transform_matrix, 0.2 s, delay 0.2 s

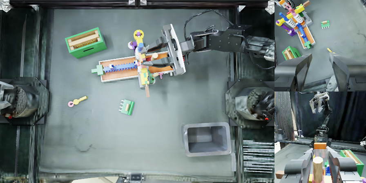R 132 -23 228, -28 96 -1, 96 28 0, 26. L 11 308 320, 0 -68 -73, -92 29 -27, 32. Camera -5 -7 717, 7 1 -100, 1 -100 0
right matrix: -0.006 0.961 -0.277 0.132 0.013 0.277 0.961 -0.023 1.000 0.002 -0.014 0.228; gripper: 0.026
left matrix: -0.390 -0.921 0.000 0.011 -0.673 0.286 -0.682 0.308 0.628 -0.266 -0.731 0.320; gripper: 0.032

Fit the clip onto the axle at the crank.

right matrix: -0.005 0.957 -0.289 0.127 0.001 0.289 0.957 -0.021 1.000 0.004 -0.003 0.229; gripper: 0.000
left matrix: -0.390 -0.921 0.001 0.011 -0.673 0.284 -0.683 0.309 0.629 -0.266 -0.731 0.320
